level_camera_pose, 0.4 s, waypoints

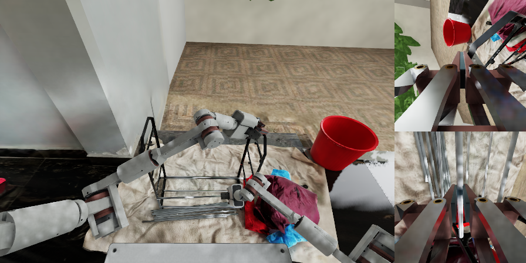R 152 877 427, -4 90 43, -3 -43 90, 8. L 245 491 491, 74 55 39, -49 83 -26, 0. Base. Camera 1051, 0 71 71, 100 0 0
R538719357496590543497457590008 L561623373574555539451583474000 B500500500

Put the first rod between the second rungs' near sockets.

R539719357496590543497457590000 L561624373572558539449582473000
